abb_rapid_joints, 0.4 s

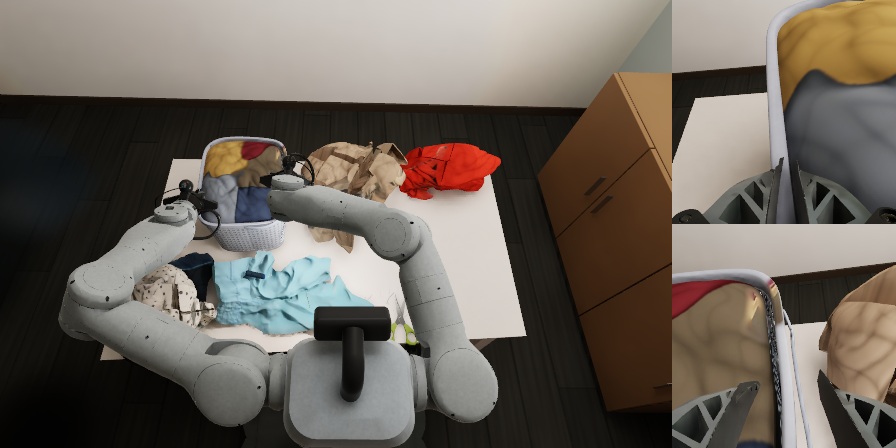R joints -167 105 146 -56 162 -3 -48, 623 168 261, 76 10 -65, 0 -99 -16, 41. L joints 145 27 -109 -89 -112 -1 9, 584 437 216, 81 4 -58, -1 -100 -8, 8. Camera -121 36 1251, 50 -1 -87, 1 -100 2
T_ROB_R: MoveAbsJ [-166.6,105.0,146.3,-55.9,161.6,-2.9,-48.3], vmax, fine, tool0;
T_ROB_R: g_MoveTo 40.8;
T_ROB_L: MoveAbsJ [144.8,27.1,-109.3,-88.5,-111.8,-0.8,9.3], vmax, fine, tool0;
T_ROB_L: g_MoveTo 8.3;

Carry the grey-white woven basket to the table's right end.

T_ROB_R: MoveAbsJ [-173.1,107.5,142.2,-44.0,156.0,0.7,-37.2], vmax, fine, tool0;
T_ROB_R: g_MoveTo 32.6;
T_ROB_L: MoveAbsJ [144.9,27.2,-109.5,-88.9,-111.9,-0.6,8.6], vmax, fine, tool0;
T_ROB_L: g_MoveTo 0.0;
